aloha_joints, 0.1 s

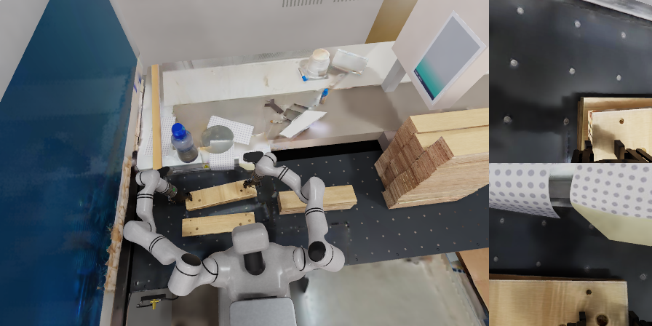R joints 75 97 -113 -57 -112 -86 221, 429 -34 65, 11 20 -97, 14 -97 -19, 52. L joints -45 -73 98 55 99 96 -192, 386 303 64, 3 -29 -96, 12 -95 29, 32. Camera -109 29 1288, 49 -3 -87, -11 -99 -2
[-0.783, -1.266, 1.706, 0.958, 1.736, 1.674, -3.353, 0.52, 1.308, 1.685, -1.979, -0.995, -1.951, -1.493, 3.850, 0.83]

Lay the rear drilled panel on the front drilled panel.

[-0.769, -1.266, 1.694, 0.986, 1.720, 1.677, -3.360, 0.50, 1.289, 1.681, -1.970, -1.048, -1.944, -1.495, 3.876, 0.80]
